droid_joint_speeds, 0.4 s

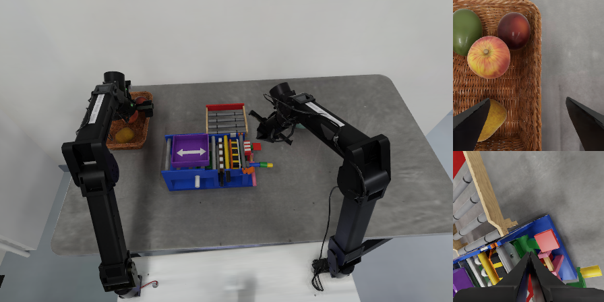R joints 16 106 90 -48 -21 53, 412 -123 140, 27 41 -87, -45 -75 -49, 0. L joints 2 131 123 -50 6 0, 573 317 126, 49 -5 -87, -1 -100 6, 86. Camera -134 23 865, 57 -4 -82, -8 -100 -1

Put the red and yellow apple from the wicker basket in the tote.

[0.00, 0.00, 0.00, 0.00, 0.00, 0.00, 1.00, 0.13, -0.02, -0.33, 0.55, 0.06, 0.12, 0.01]
